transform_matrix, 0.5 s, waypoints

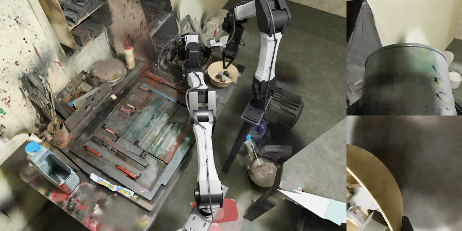R 218 -378 58, -4 47 -88, 15 -87 -47, 3. L 425 -372 110, 55 -82 -14, -83 -56 1, 64. Camera -1 489 939, 28 -47 -84, -86 -51 0
right matrix: 0.988 0.148 -0.040 0.218 0.150 -0.871 0.467 -0.378 0.034 -0.468 -0.883 0.058; gripper: 0.003
left matrix: 0.085 -0.831 0.550 0.425 -0.114 -0.557 -0.823 -0.372 0.990 0.007 -0.142 0.110; gripper: 0.064

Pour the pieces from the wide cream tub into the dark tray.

right gripper: 0.000
left matrix: 0.022 -0.831 0.556 0.426 -0.030 -0.556 -0.831 -0.374 0.999 0.002 -0.037 0.107; gripper: 0.024
